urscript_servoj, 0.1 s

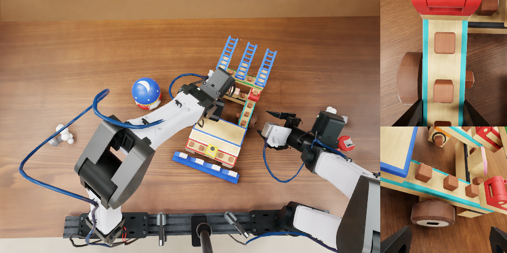R joints -18 83 21 12 -49 -86, 299 -215 69, 63 58 -52, 75 -28 60, 68. L joints -41 117 81 -33 -8 -18, 359 -36 58, 35 -15 -92, -37 -93 1, 31. Camera 61 29 780, 30 -1 -95, -2 -100 0
servoj([-0.3095, 1.4557, 0.3648, 0.2079, -0.8471, -1.5090]) # right
rq_move(66) # right
servoj([-0.7187, 2.0468, 1.4063, -0.5695, -0.1332, -0.3156]) # left
rq_move(169) # left

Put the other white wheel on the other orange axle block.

rq_move(68) # right
servoj([-0.7190, 2.0356, 1.4100, -0.5702, -0.1260, -0.2994]) # left
rq_move(255) # left
